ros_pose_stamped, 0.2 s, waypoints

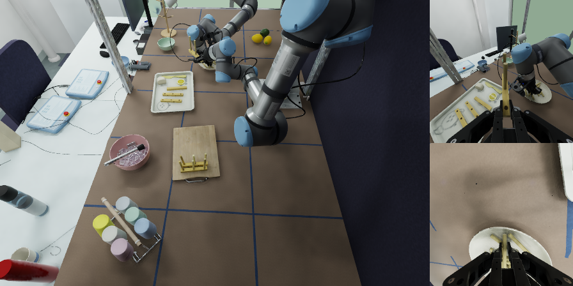R 462 -269 27, -29 -25 -92, 94 -24 -23, 16. L 494 -23 246, 50 -62 -60, -78 -63 0, 18. Camera 357 1109 1015, 3 -57 -82, -100 -4 -1
right_pose: {position: {x: 0.4624, y: -0.2692, z: 0.0273}, orientation: {x: 0.763, y: 0.615, z: -0.197, w: 0.008}}
right_gripper: {position: 0.0163}
left_pose: {position: {x: 0.4939, y: -0.0234, z: 0.2457}, orientation: {x: 0.807, y: -0.387, z: 0.403, w: 0.190}}
left_gripper: {position: 0.0179}

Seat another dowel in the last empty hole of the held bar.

right_pose: {position: {x: 0.4620, y: -0.2694, z: 0.0273}, orientation: {x: 0.763, y: 0.615, z: -0.197, w: 0.008}}
right_gripper: {position: 0.0000}
left_pose: {position: {x: 0.4940, y: -0.0233, z: 0.2456}, orientation: {x: 0.807, y: -0.387, z: 0.403, w: 0.190}}
left_gripper: {position: 0.0000}
